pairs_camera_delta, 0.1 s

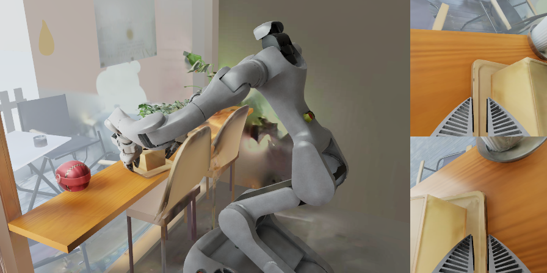R -207 104 1765, -52 82 24, 62 18 76, 23. L -339 148 1637, -5 57 82, 62 -63 47, 22. Base. Camera 728, 0 -94 -34

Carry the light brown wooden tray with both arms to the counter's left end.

R: position x=+0 y=+1 z=+1 grip=+1 | L: position x=+0 y=+1 z=+0 rotation rx=+0.1 ry=+0.0 rz=+0.0 grip=+2 | base forward=+0 left=+0 turn_left=+0.0
